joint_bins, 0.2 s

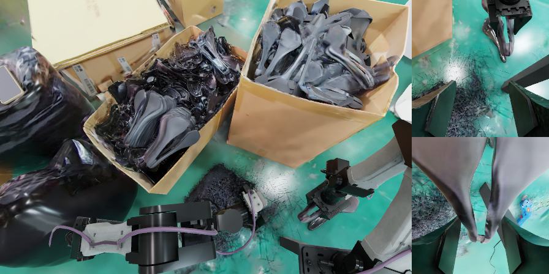R joints -11 141 36 8 16 42, 153 -383 244, -17 -24 -96, -77 -57 28, 54. L joints -77 145 49 78 -13 -19, 134 -144 367, 42 -86 -30, -84 -50 24, 70. Camera 96 10 1063, 37 9 -93, 10 -99 -5

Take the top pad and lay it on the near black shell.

108 148 139 140 127 104 39 128 128 128 128 128 128 203
